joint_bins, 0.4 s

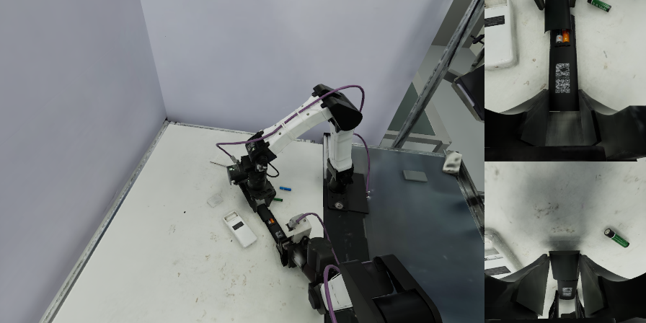R joints 25 105 69 -57 7 79, 269 -162 32, 2 -13 -99, -81 -59 6, 38. L joints -69 103 23 57 -13 -6, 173 -43 19, 53 -76 -38, -82 -58 1, 40. Camera 234 381 826, 12 -67 -73, -98 -19 1

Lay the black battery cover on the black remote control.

128 129 128 128 127 127 77 128 128 128 128 128 128 56
